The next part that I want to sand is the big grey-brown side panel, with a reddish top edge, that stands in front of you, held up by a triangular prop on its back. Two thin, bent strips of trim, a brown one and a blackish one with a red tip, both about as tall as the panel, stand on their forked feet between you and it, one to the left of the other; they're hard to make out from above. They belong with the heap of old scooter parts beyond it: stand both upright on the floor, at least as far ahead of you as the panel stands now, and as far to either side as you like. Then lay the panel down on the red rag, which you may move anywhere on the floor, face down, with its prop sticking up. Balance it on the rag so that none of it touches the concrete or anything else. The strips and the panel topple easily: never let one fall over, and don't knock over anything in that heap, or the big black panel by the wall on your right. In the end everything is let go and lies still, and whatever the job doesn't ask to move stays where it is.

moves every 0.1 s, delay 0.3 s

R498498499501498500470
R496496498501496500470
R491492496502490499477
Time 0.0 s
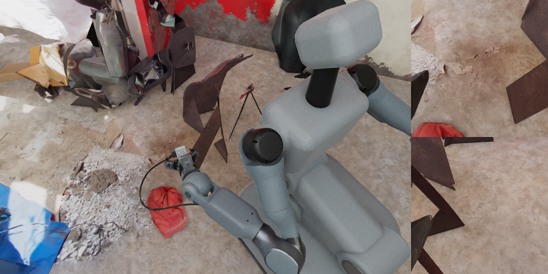C559 R607769490435558549561502579102e702712376 L473773393469561573592500539102e568729282

R487489495504485499493e516488525
R484485494506482499500e517487531
R483484492505480499500
R482483492506479499500
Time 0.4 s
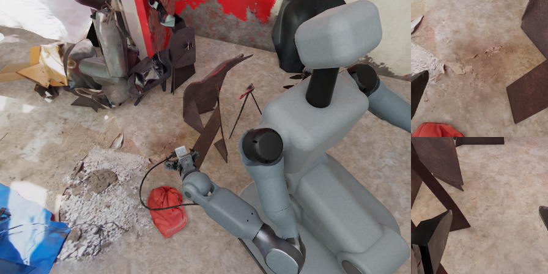C559 R602765488428556540547498588072e706710383 L473773393469561573592500539102e568729282

R482483494506479499500
R481482494506479499500
R481481495507479499500
R481481494506479499500
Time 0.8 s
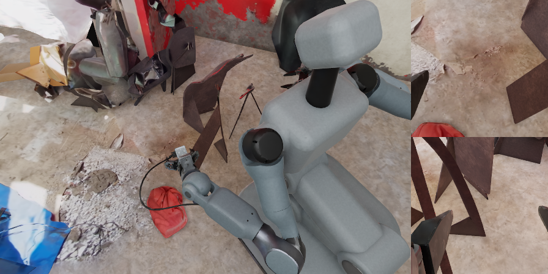C559 R595759484420555523522492597072e711707395 L473773393469561573592500539102e568729282

R481482495506479499500
R481481495507479500500
R481481494506479500500
R480482494506479499500
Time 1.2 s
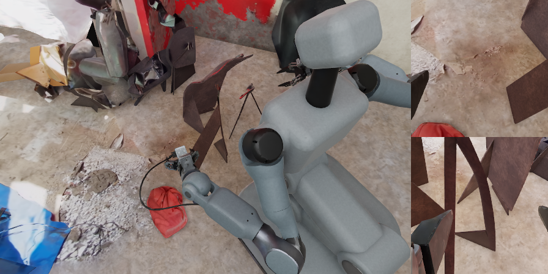C559 R586751480416555499488482598072e713703417 L473773393469561573592500539102e568729282

R480482494506479499500
R481482493506479500500
R481483494506479500500
R481484494506479499500
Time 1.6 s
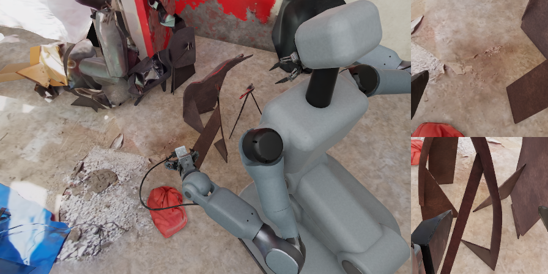C559 R579744477419556481462476589072e711697436 L473773393469561573592500539102e568729282

R482484494506479498500
R482484494506479499500
R482484494506480499500
R486487496505483499500
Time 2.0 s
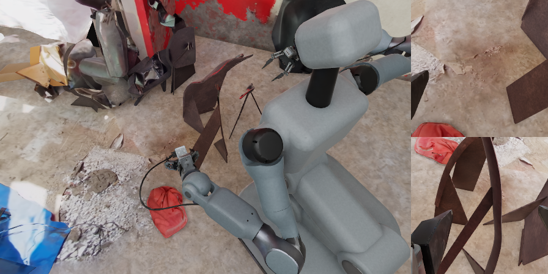C559 R570736472430559460434469569072e701682459 L473773393469561573592500539102e568729282

R488489497504486499500
R492493499503491499500
R495496499502495500500
R498498500
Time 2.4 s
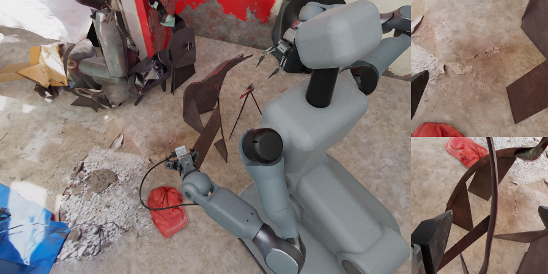C559 R564731470440562449421466551072e692670471 L473773393469561573592500539102e568729282

hold
hold
hold
hold
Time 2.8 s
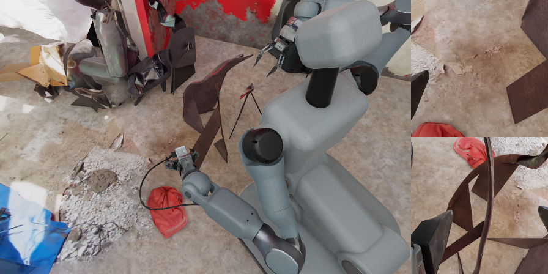C559 R563730470442563448419465547072e688666475 L473773393469561573592500539102e568729282

R496504496
R492509492
R484519483
R478528476
R478530472
R479529473
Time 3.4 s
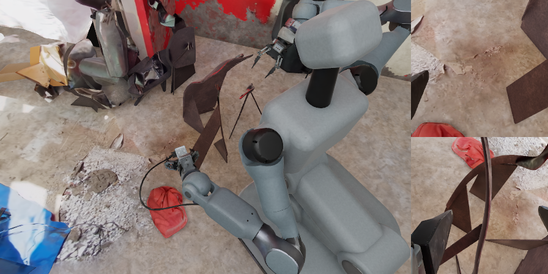C559 R559733467441563449420464547072e685665477 L473773393469561573592500539102e568729282

R483523479499499499479
R488519482499499499479
R492513489500500499470
R495509492500500499481
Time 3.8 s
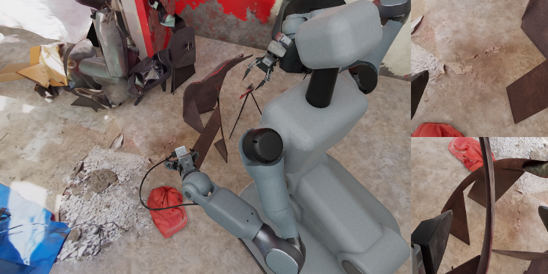C559 R549745457442563448419464547060e676663483 L473773393469561573592500539102e568729282

R498504497500500500460
R500502499500500500461
R500500500500500500472
R500500500500500500488
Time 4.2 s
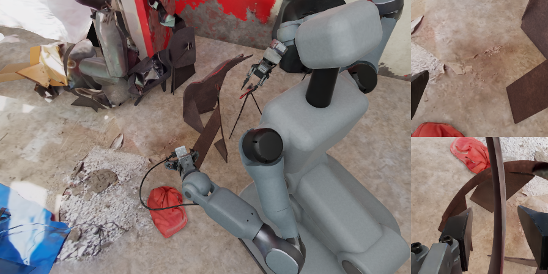C559 R547748455443563448419465547021e672662485 L473773393469561573592500539102e568729282

R500500500500500500487
R500500500500500500487
R500493500
R500486500
R499477501
R498473501
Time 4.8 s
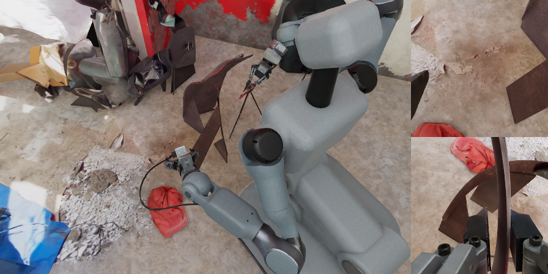C559 R548747455443563447419466547014e673662485 L473773393469561573592500539102e568729282

R498482501
R499492500
hold
hold
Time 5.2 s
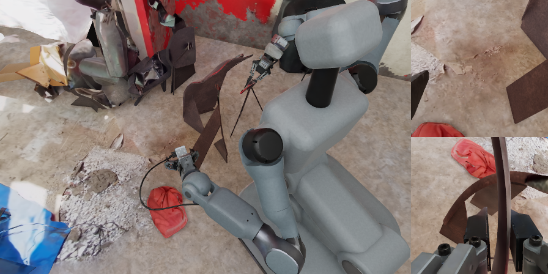C559 R547739455443563447419465547014e675661484 L473773393469561573592500539102e568729282

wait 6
R505500505
R510500509500502500490
R522501521500504500490
R533501529500505500490
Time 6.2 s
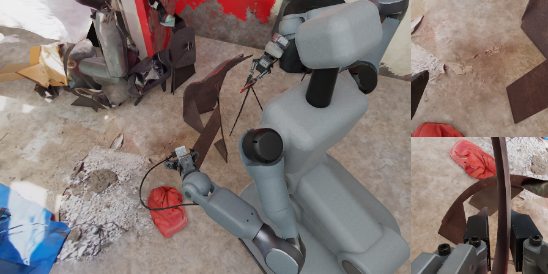C559 R548739455443563447419465547014e677662482 L473773393469561573592500539102e568729282

R541501538500507500490
R546500543501508500490
R548500545501508500490
R548499546500508501490
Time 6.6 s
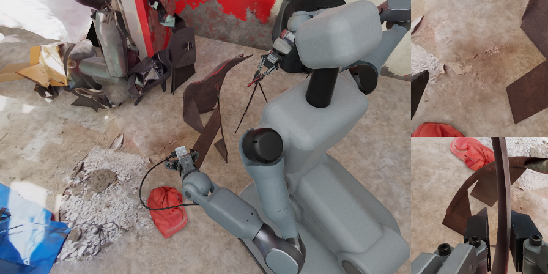C559 R560739465440563451422466552014e688669474 L473773393469561573592500539102e568729282

R546499549500509501490
R543499552501510501490
R534499558501511500490
R527500563501512500490
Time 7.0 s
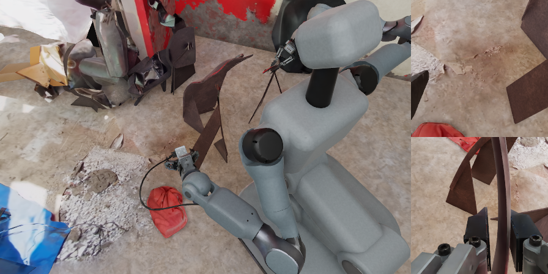C559 R582739485435563458428466561014e700680462 L473773393469561573592500539102e568729282

R510499567501513500490
R497500569500514500490
R480502563500513499490
R472505558500512499490
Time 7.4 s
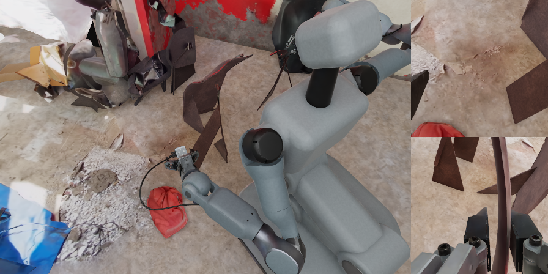C559 R589738509428563470440465572014e699678464 L473773393469561573592500539102e568729282

R461504551500510499490
R458506548500510499490
R455506545500510498490
R455505545500510498490
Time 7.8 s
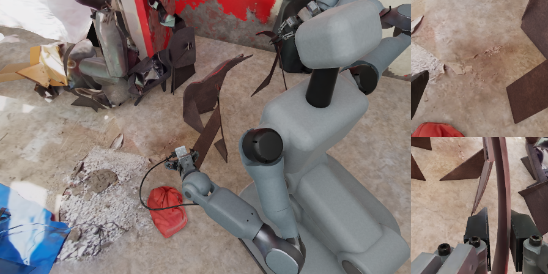C559 R578737529424562481451464579014e689669474 L473773393469561573592500539102e568729282

R453502546500510499490
R453503547500510500490
R454503547500510500490
R454503547501510499490
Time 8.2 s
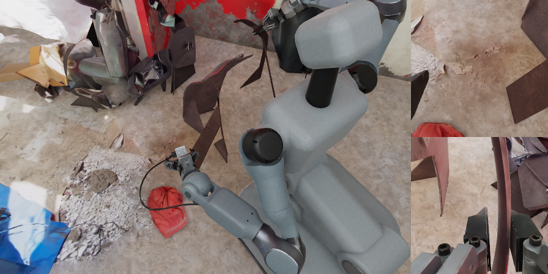C559 R556738549423563493464465587014e668663487 L473773393469561573592500539102e568729282

R454504547501510499490
R455506546501509500490
R463512540501508500490
R471516535500507500490
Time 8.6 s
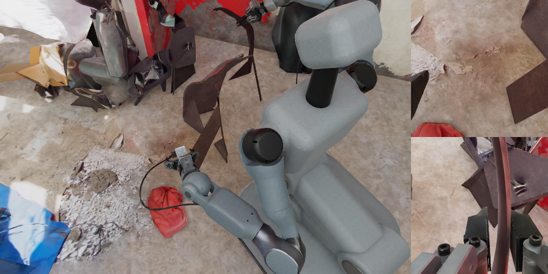C559 R536739566422563503475466591014e648665495 L473773393469561573592500539102e568729282

R482518524500505499490
R489518516501504499490
R497513509
R499509503
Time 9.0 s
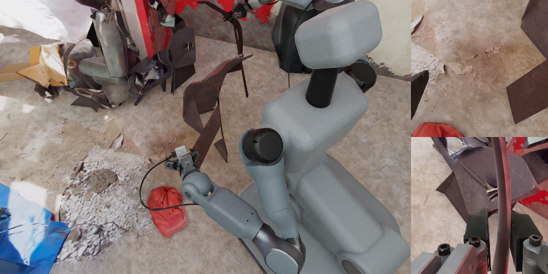C559 R525745577423563509482465592014e633670498 L473773393469561573592500539102e568729282

R500504501
R499501501
hold
hold
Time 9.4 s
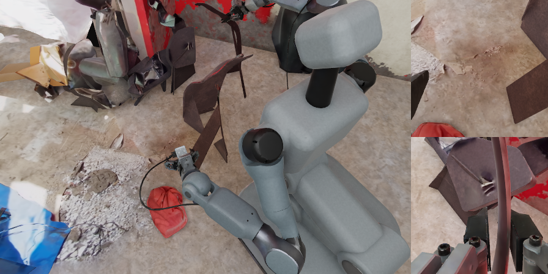C559 R525747578424564510483465592014e630673499 L473773393469561573592500539102e568729282

R498501500
R498501500
hold
hold
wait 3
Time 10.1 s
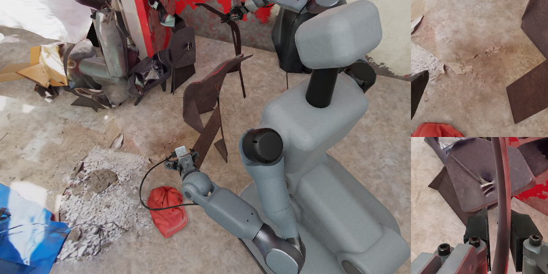C559 R524748579423564510483465592014e630673499 L473773393469561573592500539102e568729282

R500500500500500500540 L503497504502501500469
R500500500500500500540 L507494507503503500469
R500501500500500500540 L516488516507507499476e491487488
R501501500500500500533 L523482523510510498492e487484485
R505497499499500500519 L530481527512512498500
R510494498499500500510 L533477531514513498500
